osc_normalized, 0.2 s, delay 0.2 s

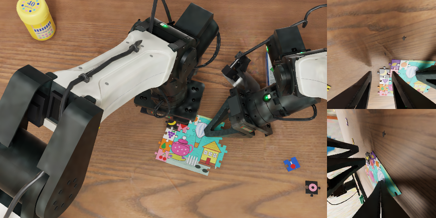R 329 -21 12, -20 80 -57, 10 -56 -82, 0. L 352 51 27, 4 0 -100, -25 -97 -1, 35. Camera 5 1 850, 39 7 -92, 6 -100 -5

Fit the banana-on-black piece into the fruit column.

[-0.002, 0.002, -0.001, 0.000, 0.000, 0.000, 1.00, 0.002, 0.002, -0.001, 0.000, 0.000, 0.000, 0.25]
